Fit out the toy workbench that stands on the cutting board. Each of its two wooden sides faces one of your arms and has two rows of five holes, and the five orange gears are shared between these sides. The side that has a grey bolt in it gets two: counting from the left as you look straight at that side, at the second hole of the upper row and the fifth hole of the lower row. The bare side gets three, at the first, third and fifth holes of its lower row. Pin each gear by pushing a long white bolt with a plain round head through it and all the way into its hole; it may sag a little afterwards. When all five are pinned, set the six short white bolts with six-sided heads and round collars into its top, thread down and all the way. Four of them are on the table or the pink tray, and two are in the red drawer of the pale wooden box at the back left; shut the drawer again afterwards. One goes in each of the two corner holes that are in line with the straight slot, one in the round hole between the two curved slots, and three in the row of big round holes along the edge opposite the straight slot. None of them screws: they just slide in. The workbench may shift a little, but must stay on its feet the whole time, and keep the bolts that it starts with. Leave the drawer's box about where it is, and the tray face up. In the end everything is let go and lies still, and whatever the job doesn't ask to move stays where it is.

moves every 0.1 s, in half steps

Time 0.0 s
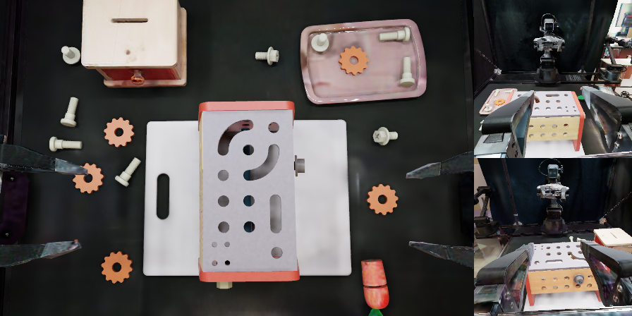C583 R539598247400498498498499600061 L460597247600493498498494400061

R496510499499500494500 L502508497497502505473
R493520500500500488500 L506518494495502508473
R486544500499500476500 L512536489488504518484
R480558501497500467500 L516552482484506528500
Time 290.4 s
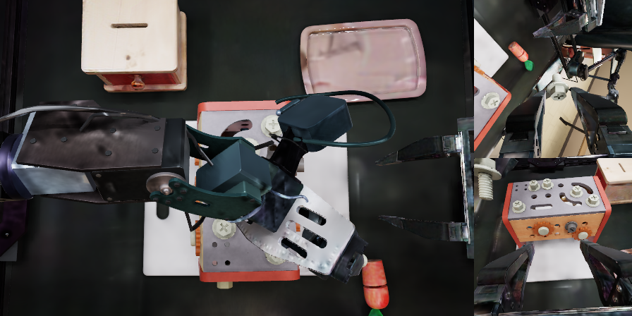C583 R540622252413550498499502600060 L524604234568564465555423466029

R502520508 L460516522493500541490
R500516507 L457518529494496542490
R499510504 L453518532494494542490
R501506503 L451518535497490541490
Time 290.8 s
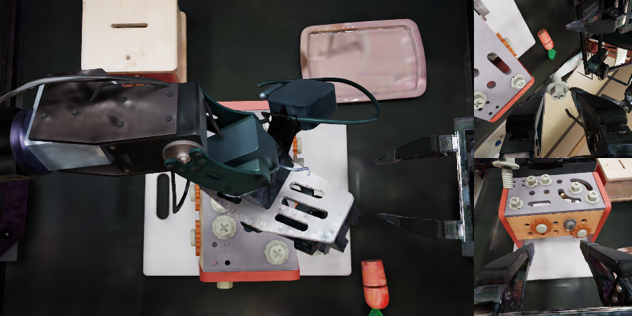C583 R540624253414551499499501600060 L516608238550579465574440470029

L449518534497488541490
L448514536498486539490
L449514538498486539490
L446514539500484540490
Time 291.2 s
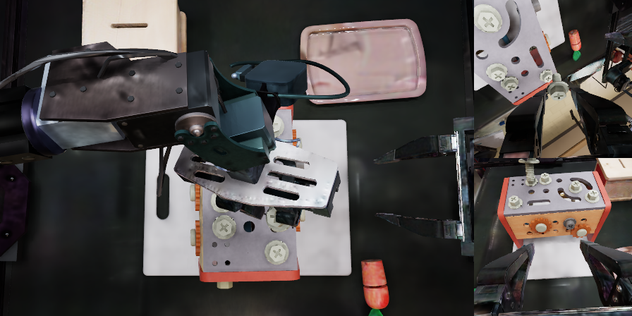C583 R540624253414552499499500600060 L508612245531590469589461477029

L446514539500482540490
L444514538501480539490
L444514538504480538490
L463506524501486524490
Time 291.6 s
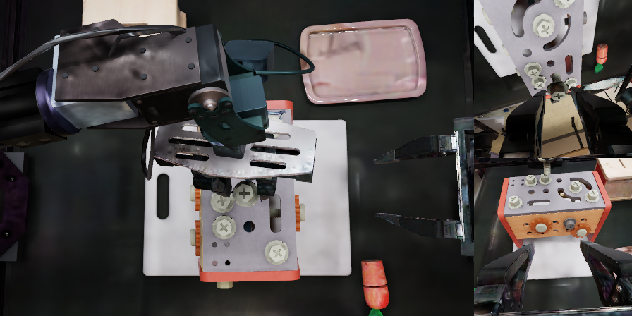C583 R540624253414552499500501600060 L499615251513595473598483487029

L467506521501488520490
L468508520501488520490
L468510520501488520490
L476514515500490514490
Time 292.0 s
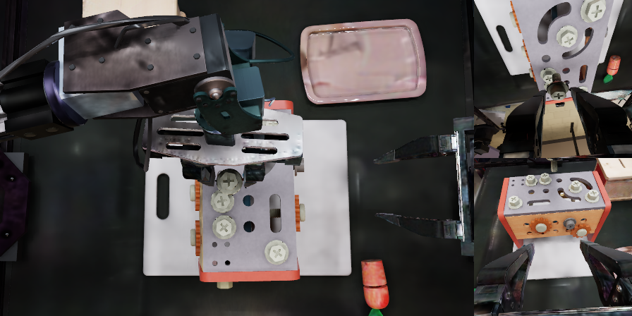C583 R540624253414552499500501600060 L495617255504597476600494494029

L483514511499494509490
L484518506499496509490
L485520505500496507490
L488516504498496506490
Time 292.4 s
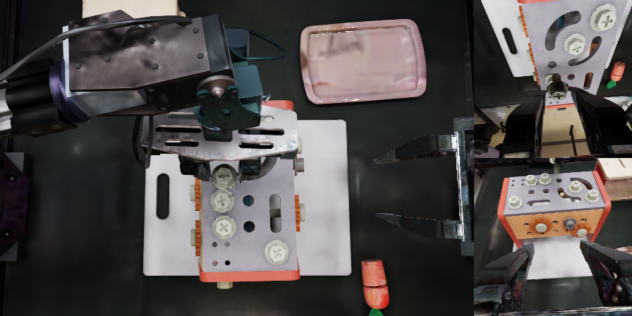C583 R540624253414552499500501600060 L494620256501597477600497495029

L489516502
L492516502
L493516500
L491508499
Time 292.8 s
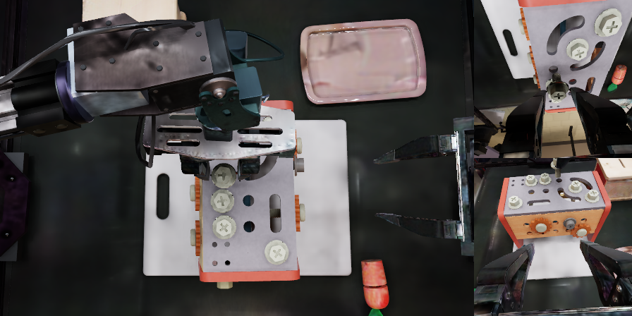C583 R540624253414552499500501600060 L493622256501597477600498496029

L491504499
L492502497
L494500498
L494500498
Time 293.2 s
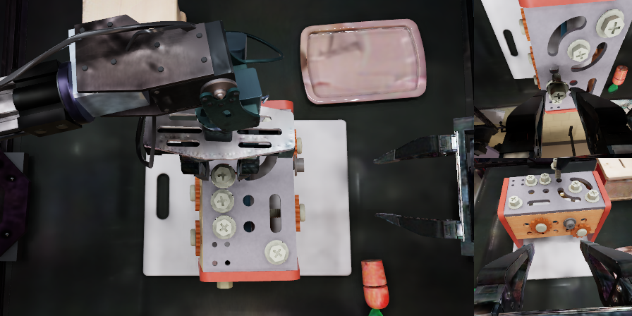C583 R540624253414552499500501600060 L493623256501597476600499497029

L493500500
L494498498
L497496501
L498494499
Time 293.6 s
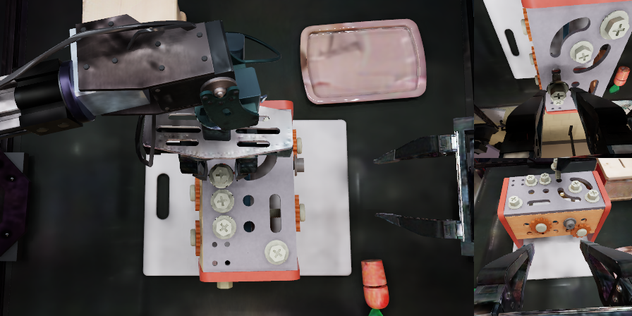C583 R540624253414552499500501600060 L492624257500597476600500497029

L500494500
L500494500
L501494498
L500496500
L500496500
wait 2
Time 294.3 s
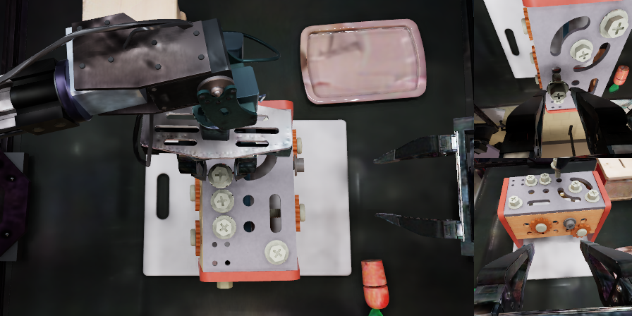C583 R540624253414552499500501600060 L492623257500597476600499497029

hold
L502500501
L502502504
L504508505
L504512505499498502490
L504518505
L502522504499500504490
L502524501498500506490
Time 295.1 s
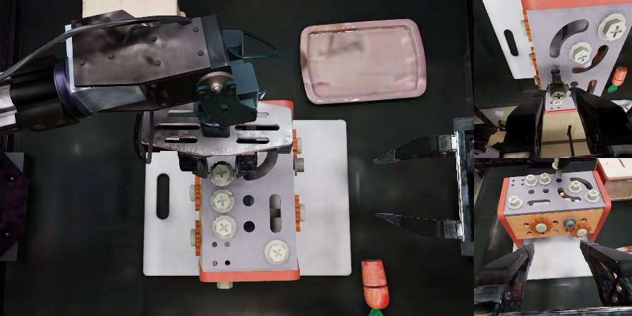C583 R540624253414552499500501600060 L493623257501597476600499498029

L501526498498500506490
L501522498498500506490
L500522500498500506490
L501520498
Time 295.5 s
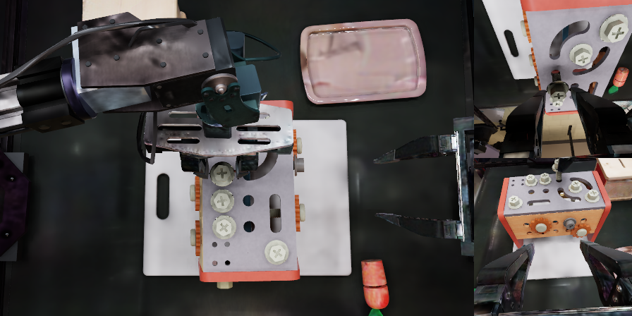C583 R540624253414552499500501600060 L493624257500597475600500498029

L503516499
L503516499
L500516500
L502512501
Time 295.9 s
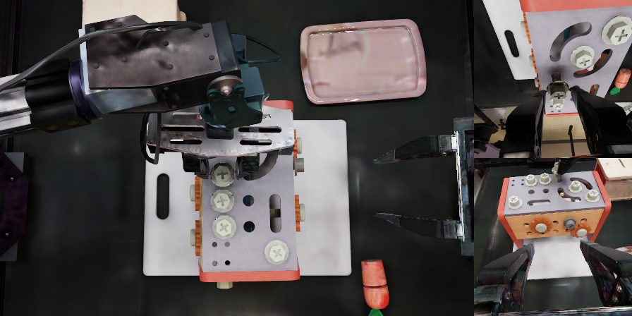C583 R540624253414552499500501600060 L493626257498597475600501498029

L502506501
L500504500
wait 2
L500502500
L499506502501500498490
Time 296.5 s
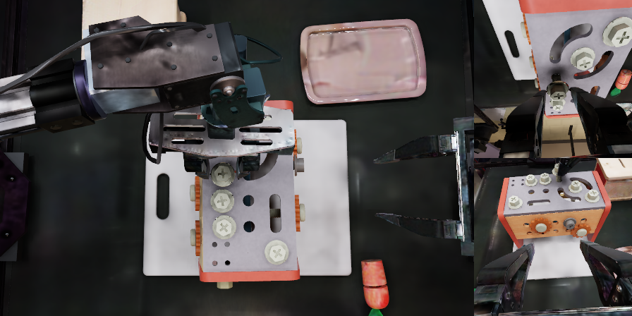C583 R540624253414552499500501600060 L493627257498597475600502498029

L497512501502500497490
L497516498
L496512499501500496490
L496506499
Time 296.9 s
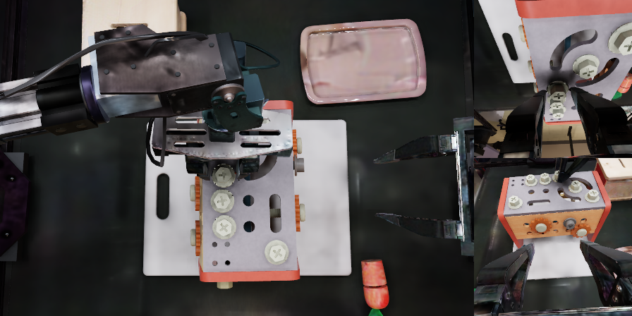C583 R540624253414552499500501600060 L493630257498597475600501498029

L496504499
L497504501
L498502499
L498504499
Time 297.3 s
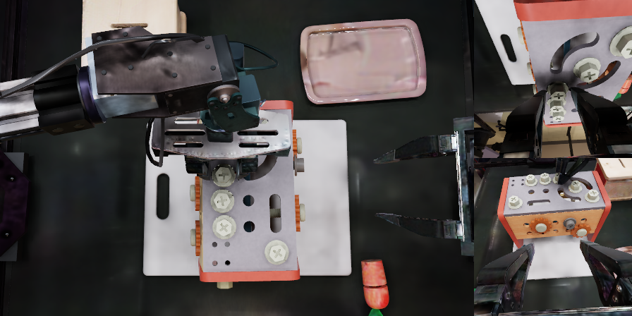C583 R540624253414552499500501600060 L493632257500597475600500499029

L497502498
L497502498
hold
hold
hold
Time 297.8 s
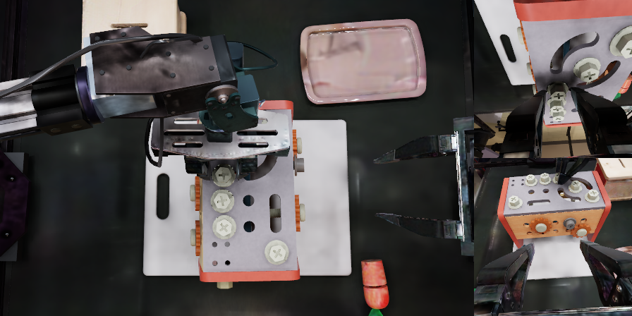C583 R540624253414552499500501600060 L493632257500597475600499499029

hold
hold
L497502498
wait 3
L498502499502502501514
L500502500500502500511
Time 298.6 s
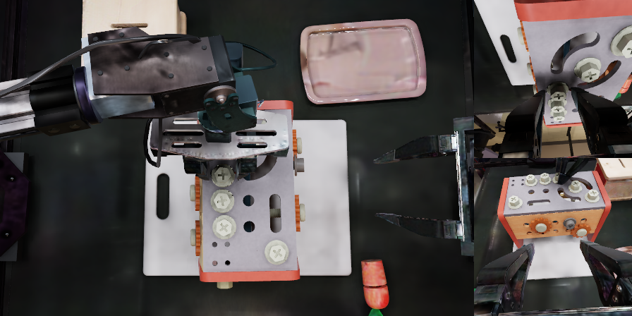C583 R540624253414552499500501600060 L493632257500597475600499498035

L499502502500500500509
hold
L503496499
L503496499
L503496499
L504496501
L503486502
L502476504
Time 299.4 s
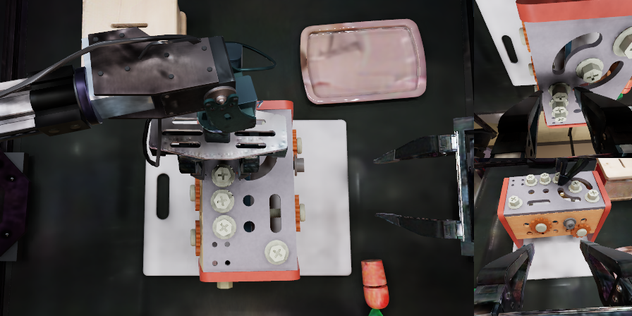C583 R540624253414552499500501600060 L492632257500597475600500498039

L502462504502506494500
L501452503502510489500
L498456496501518479500
L495456492502524471500
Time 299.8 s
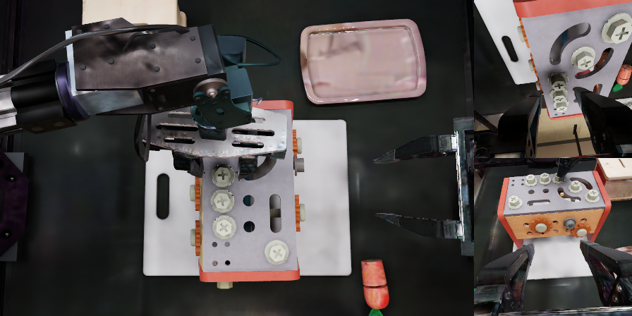C583 R540624253414552499500501600060 L492627257502597476600496492039

L490466489505528467500
L487476487506530468500
L487480484506532468500
L485482483506532468500
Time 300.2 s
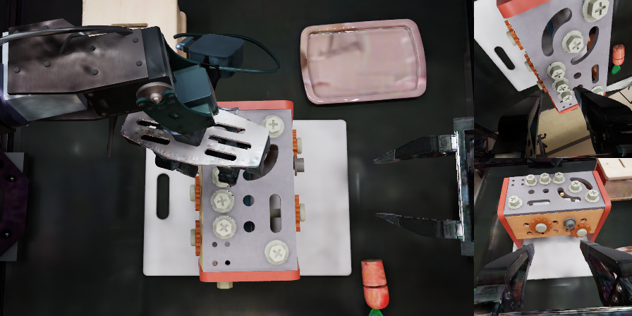C583 R540624253414552499500501600060 L490623256518596477593476471039

L483484482509530468522
L484486485512530467522
L483486486512530467513
L481490485513530468500
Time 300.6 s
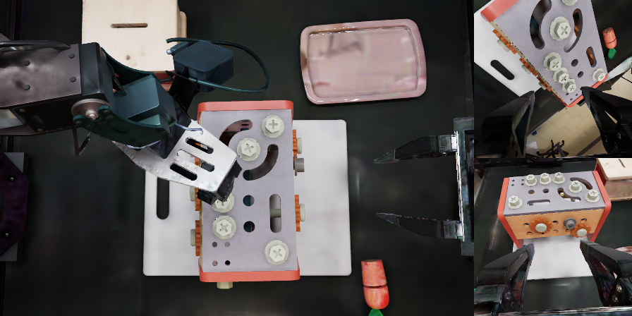C583 R540624253414552499500501600060 L486621254532592478579461453060

L480490487515528469500
L480492487515530469500
L479494489518530469500
L479496489518528469500
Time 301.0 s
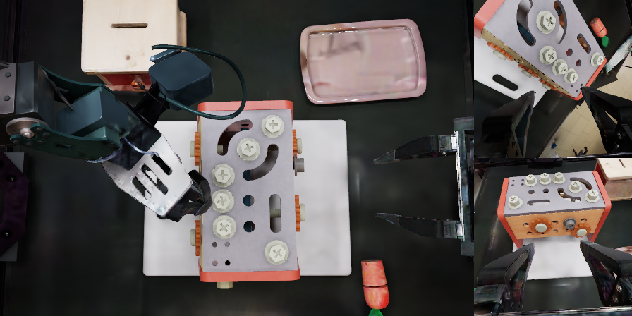C583 R540624253414552499500501600060 L483619252543588480563454437060

L478498490520526470500
L477500492521526471500
L475502491523524472500
L476504494523524472500
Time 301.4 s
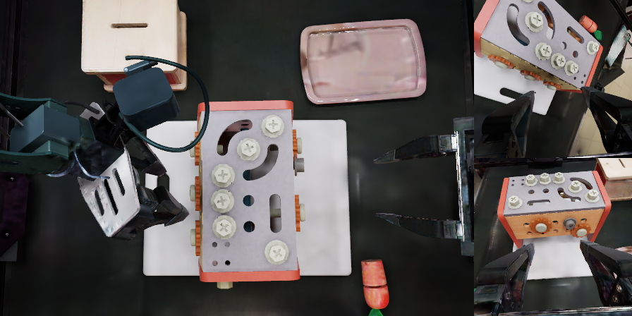C583 R540624253414552499500501600060 L478619251557580483541454421060

L474506495525524473500
L473508497527522472500
L472510499529520474500
L473512497528520475500
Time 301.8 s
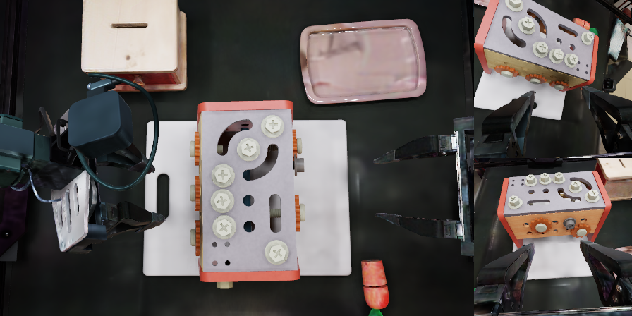C583 R540624253414552499500501600060 L472619251569572488522464409060

L473514501530520476500
L472516503530518476500
L471518505531516477500
L473518504529512481500
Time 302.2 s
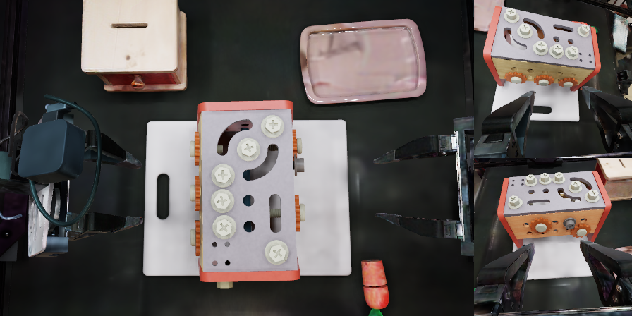C583 R540624253414552499500501600060 L467620251578562492507480402060

L482516502521510485500
L486516503518508490500
L488516504515506491500
L488516504515504491500
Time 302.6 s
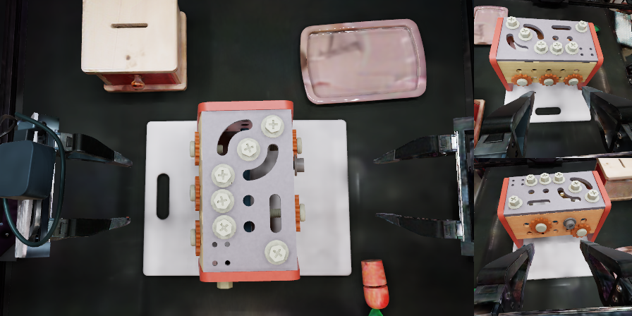C583 R540624253414552499500501600060 L464621252583556495500491400060

L488518504514504493500
L493516503509504497500
L495516504511504498500
L494516506511502498500
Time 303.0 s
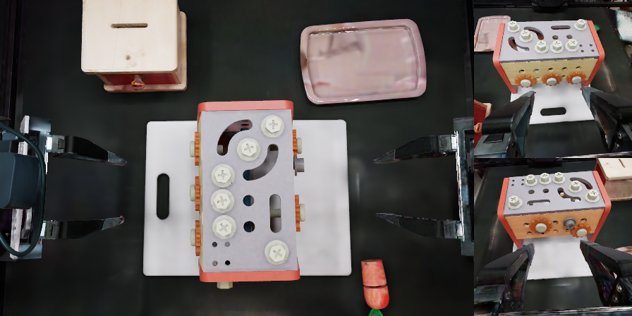C583 R540624253414552499500501600060 L462622252585552497497498400060

L495516504508500498500
L499514502
L502514501
L504512501
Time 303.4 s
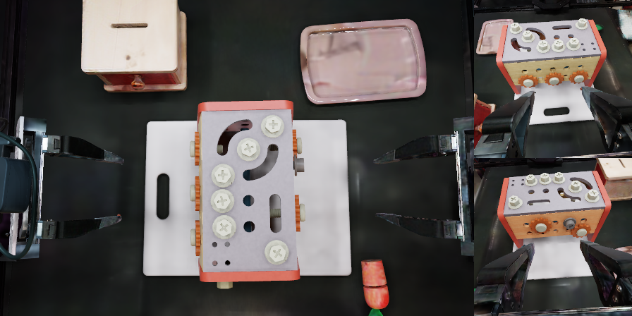C583 R540624253414552499500501600060 L461622252586551498497501400060

L503514502
L503512502
L502512501
L502508501
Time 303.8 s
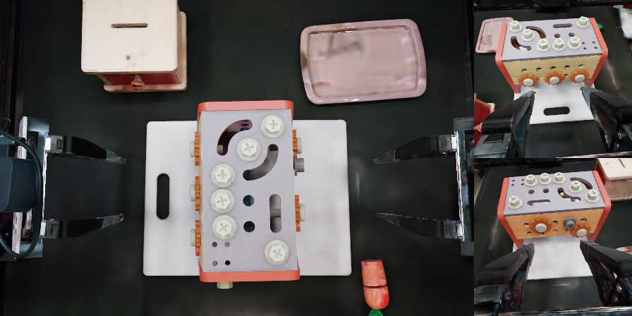C583 R540624253414552499500501600060 L461624253586552498498501400060

L500504500
hold
hold
hold
